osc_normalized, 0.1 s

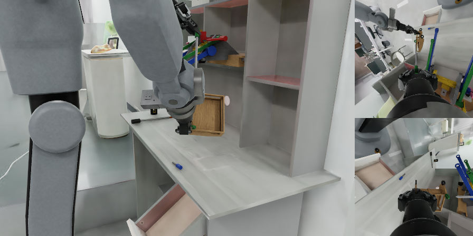R 363 -181 139, 43 66 -62, 30 54 78, 6. L 472 -26 426, 45 -59 -67, 14 79 -60, 15. Camera 25 -881 410, 38 88 -28, 92 -40 0

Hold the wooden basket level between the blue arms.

[0.000, 0.000, 0.000, 0.000, 0.000, 0.000, 1.00, 0.000, 0.000, 0.000, 0.000, 0.000, 0.000, 1.00]
